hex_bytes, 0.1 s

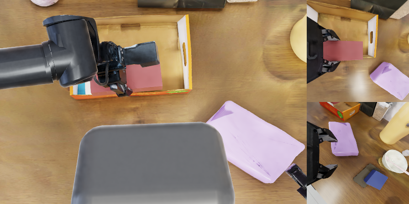R 354 953 14, -8 91 40, 65 35 -68, 77. L -72 971 275, 27 96 2, 10 -1 -99, 65. Camera 1082, 0 98 21, 100 0 0

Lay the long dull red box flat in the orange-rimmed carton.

80080080080080080049683F7EA81180280480A7ED
